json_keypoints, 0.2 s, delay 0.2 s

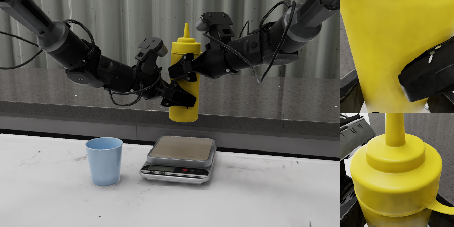R 488 38 217, 45 85 -28, 88 -47 -1, 62. L 482 42 160, 59 -70 -40, -77 -64 1, 62. Camera -270 -129 336, 93 24 -27, 25 -97 0
{"right": {"points": [434.4, -64.2, 251.7, 451.7, 56.8, 217.9, 524.0, 18.5, 217.0]}, "left": {"points": [412.1, 126.3, 207.7, 450.9, 15.4, 160.0, 513.9, 68.1, 159.4]}}

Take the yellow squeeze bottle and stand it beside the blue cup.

{"right": {"points": [434.2, -64.3, 250.8, 441.2, 61.9, 217.0, 533.4, 13.2, 215.2]}, "left": {"points": [412.3, 125.4, 207.7, 455.3, 18.3, 159.0, 510.2, 64.4, 159.0]}}
